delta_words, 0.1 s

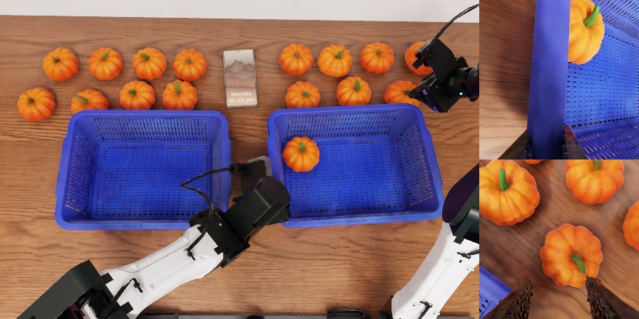R 401 774 454, -30 86 41, 73 -7 68, 36. L 85 804 222, 46 72 53, 83 -56 5, 17. Camera 896, 1 94 35, 100 -1 0

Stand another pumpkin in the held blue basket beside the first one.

R right 19 down 14 away 15 tipaway 3 ccw 5 tipright 1 open 1 L left 1 down 3 near 1 tipnear 1 close 17
